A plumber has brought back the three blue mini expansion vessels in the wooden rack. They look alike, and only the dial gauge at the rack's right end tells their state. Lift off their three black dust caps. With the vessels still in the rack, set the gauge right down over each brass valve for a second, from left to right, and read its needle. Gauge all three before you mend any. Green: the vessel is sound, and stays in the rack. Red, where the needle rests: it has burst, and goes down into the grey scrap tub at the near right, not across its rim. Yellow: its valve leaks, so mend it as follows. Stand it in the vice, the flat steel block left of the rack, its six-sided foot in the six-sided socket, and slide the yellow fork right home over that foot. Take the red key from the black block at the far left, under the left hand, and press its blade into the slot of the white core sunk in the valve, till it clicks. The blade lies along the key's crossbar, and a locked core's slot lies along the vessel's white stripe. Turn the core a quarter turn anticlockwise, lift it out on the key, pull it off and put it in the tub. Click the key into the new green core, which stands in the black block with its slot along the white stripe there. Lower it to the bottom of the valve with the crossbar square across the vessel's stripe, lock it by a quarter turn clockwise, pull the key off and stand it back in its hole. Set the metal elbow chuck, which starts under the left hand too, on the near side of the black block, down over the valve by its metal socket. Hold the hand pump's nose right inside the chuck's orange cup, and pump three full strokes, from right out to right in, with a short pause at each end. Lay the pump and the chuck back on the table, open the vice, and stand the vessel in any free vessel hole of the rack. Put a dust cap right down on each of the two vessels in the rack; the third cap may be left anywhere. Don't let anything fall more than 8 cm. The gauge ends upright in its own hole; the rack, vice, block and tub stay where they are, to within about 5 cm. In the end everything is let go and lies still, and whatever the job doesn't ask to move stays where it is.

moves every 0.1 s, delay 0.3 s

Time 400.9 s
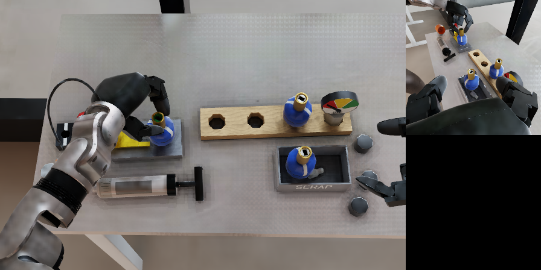C567 R552670317418541540544500590074e563662244 L472694341550586487526500596020e436657282

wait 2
L500495500
L500489500
L500483500
L500479501
L500476502
L500475503
L502477505
L503479505
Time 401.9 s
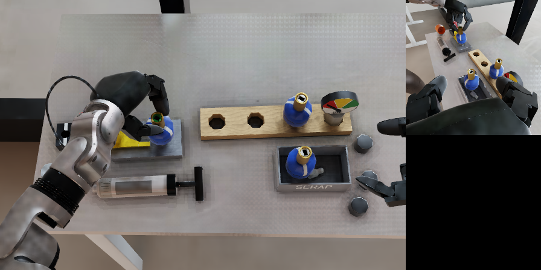C567 R552670317418541540544500590074e563662244 L472691340548586485527502596020e435656282

L506484506
L509487507
L520490511
L530493513
L536495515
